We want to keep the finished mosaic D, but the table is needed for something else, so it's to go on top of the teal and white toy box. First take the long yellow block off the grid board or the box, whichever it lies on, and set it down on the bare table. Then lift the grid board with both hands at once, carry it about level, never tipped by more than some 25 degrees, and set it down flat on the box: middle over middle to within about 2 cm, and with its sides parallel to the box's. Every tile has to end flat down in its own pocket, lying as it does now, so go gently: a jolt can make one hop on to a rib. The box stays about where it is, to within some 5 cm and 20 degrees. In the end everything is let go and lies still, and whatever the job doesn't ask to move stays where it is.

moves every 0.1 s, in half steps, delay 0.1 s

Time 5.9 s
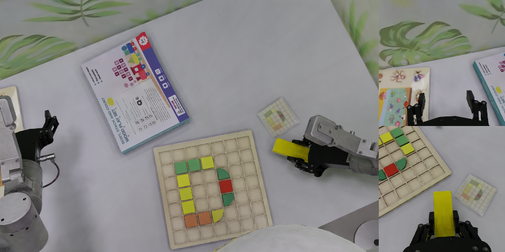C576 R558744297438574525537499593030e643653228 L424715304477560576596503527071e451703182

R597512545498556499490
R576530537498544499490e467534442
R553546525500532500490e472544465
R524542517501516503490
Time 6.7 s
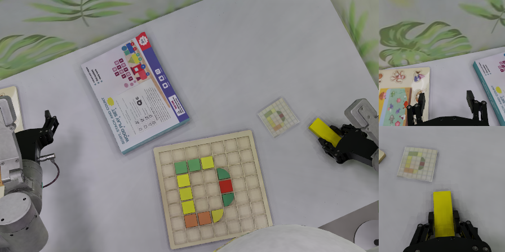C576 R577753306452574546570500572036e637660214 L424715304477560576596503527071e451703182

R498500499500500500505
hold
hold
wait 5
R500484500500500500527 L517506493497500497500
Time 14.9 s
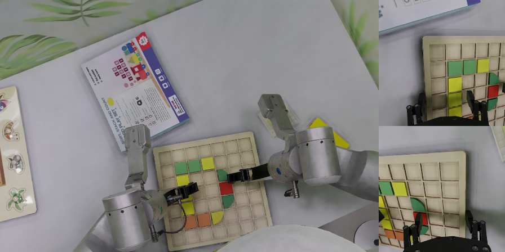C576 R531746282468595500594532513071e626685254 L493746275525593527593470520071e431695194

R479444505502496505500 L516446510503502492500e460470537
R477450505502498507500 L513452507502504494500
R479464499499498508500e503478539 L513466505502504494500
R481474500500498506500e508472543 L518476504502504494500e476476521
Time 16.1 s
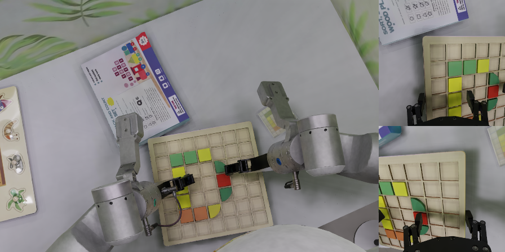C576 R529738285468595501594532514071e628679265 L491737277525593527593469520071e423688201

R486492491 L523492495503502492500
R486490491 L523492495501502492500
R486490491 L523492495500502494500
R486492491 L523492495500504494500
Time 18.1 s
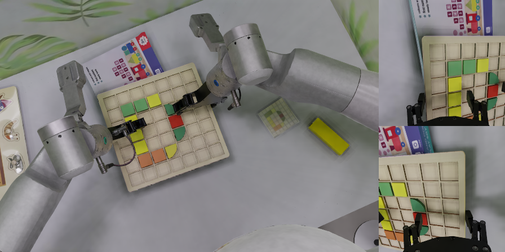C576 R502739319469595495590531530071e597681293 L466737305519593531588469536071e417678214

R430482548498488506500 L486488552503494492500
R429482545497488508500 L486490552503496492500
R431484539497490508500 L488490551503496492500
R436486531497492508500 L492490546504496495500
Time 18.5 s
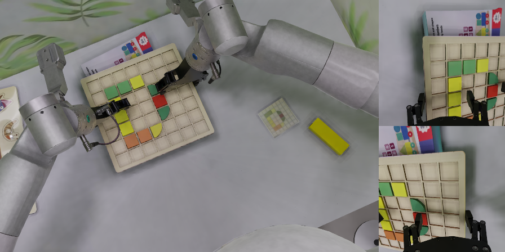C576 R493739331470595493588531535071e586676301 L458738314518593532586469541071e417676220

R445486519497492508500e453476519 L502488537504498495500
R450488510497492508500e462476518 L508490531503500492500
R457488508498492506500 L512492527503500492500
R459490502498494506500 L515494524505500493500
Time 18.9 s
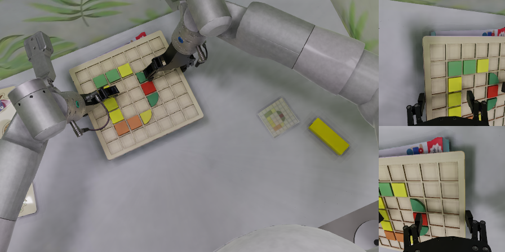C576 R487739338470595492587531538071e577672304 L453738320517593533584469545071e418675223

R461490497497494508500 L518492521505502493500
R465496490495496507500 L523496514503502492500
R469500485495496507500 L525500513505502493500
R472502484495496507500 L526502511505504493500
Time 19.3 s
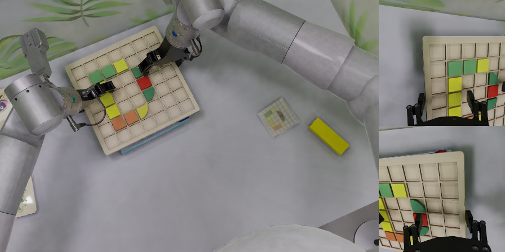C576 R485741341470595492587530539071e573671305 L451739323516593534583469546071e419675225

R472498482495496507500 L527502507503504492500
R473498480495496507500 L528502506502504494500
R476502479497496508500 L530504504502504494500
R476500479495496507500 L530500504503504492500
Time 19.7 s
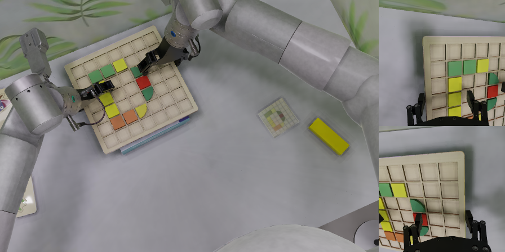C576 R485742342470595492587531539071e571672304 L450741323516593534584469546071e419676225

R476494477495496507500 L530496504503502492500
R476492477495496507500 L530494504503502492500
R476492477495496507500 L530494504503504492500
R476492477495496507500 L530492504503504492500
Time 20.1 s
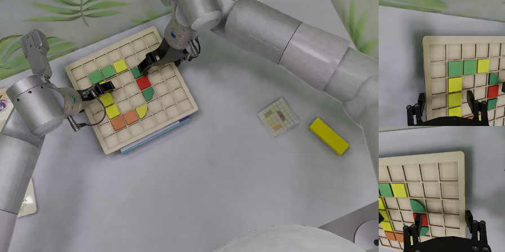C576 R485742342470595493587530540071e571672304 L450741323516593533583469546071e419676225

R476492477495496507500 L530492504503504492500
R476492479495496507500 L530492506503504492500
R476492479495496507500 L530492506503504492500
R476492477495496507500 L530492504503504492500
R476492479495496507500 L530492506503504492500
R476492479495496507500 L530492506503504492500
R476492479495496507500 L530492506503504492500
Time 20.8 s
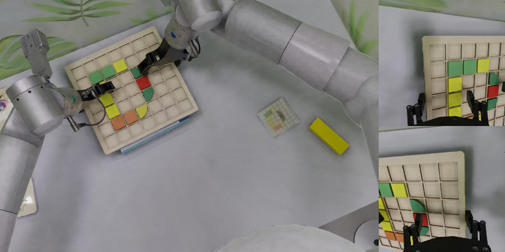C576 R485743342470595493587531540071e571672304 L450741323516593533583469546071e419676225

R483494483495498507500 L524494504503502492500
R487496489495498507500 L516496503503502492500
R494498494495496507500 L510496501503504492500
R499498497496498505500 L504498499502502494500
R510494501 L494494492
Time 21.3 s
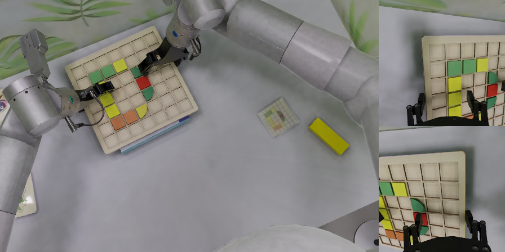C576 R485743342468594491585533540071e573672304 L450741323518592534583467545071e419676224

R521488505 L484490486
R535468496511504506500 L485470469504500501500
R541450480520508509500 L497450454508498503500e477498445
R542450470520508509500 L504446453508498503500e479496444
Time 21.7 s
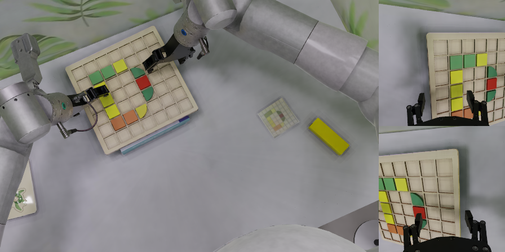C576 R488737341464593496585534540071e580672304 L448737319518592536583466544071e416674220

R540454470518506509500 L506452453506498502500
R530466476514504507500 L503464467
R522478485509504505500 L502476477504498501500
R512492491 L501490490
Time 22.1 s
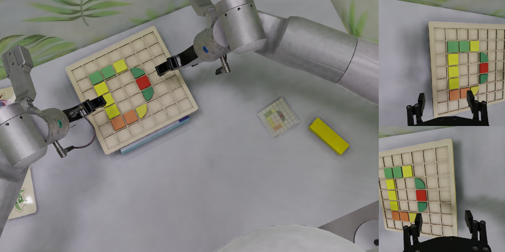C576 R494729337459591509585534540071e595672301 L449728311517590539583466544071e412673211

R507498498 L502498494
hold
hold
hold
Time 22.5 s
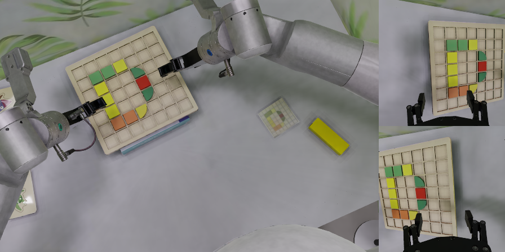C576 R495728336458590510585535540071e597672300 L449727310516590540583466544071e412672210

hold
hold
hold
hold
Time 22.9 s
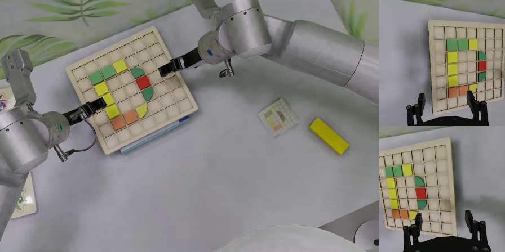C576 R495728336458590510585535540071e597672300 L449727310516590540583465544071e412672210

hold
hold
hold
hold
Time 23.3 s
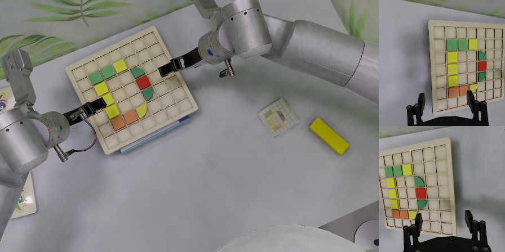C576 R495728336458590510585535540071e597672300 L449727310516590540583465544071e412672210

hold
hold
hold
hold
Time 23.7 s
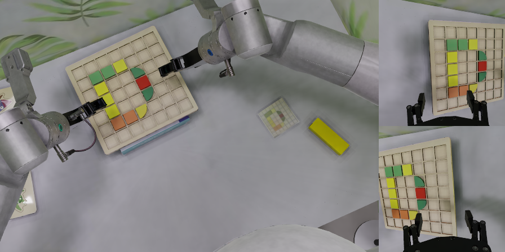C576 R495728336458590510585535540071e597672300 L449727310516590540583465544071e412672210

done
